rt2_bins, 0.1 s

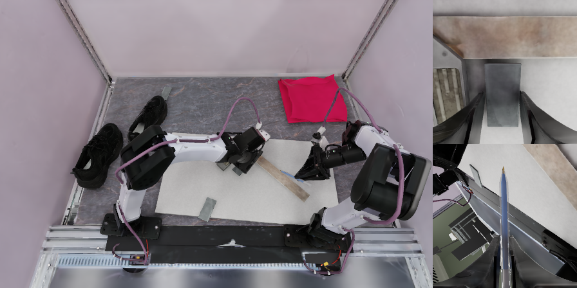R 172 -247 116, -2 77 -64, -22 -63 -75, 9. L 248 -72 28, 38 -33 -86, -65 -76 0, 37. Camera -139 -13 851, 49 5 -87, 6 -100 -3

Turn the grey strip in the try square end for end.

0 128 128 128 128 128 128 255 128 128 128 128 128 128 184
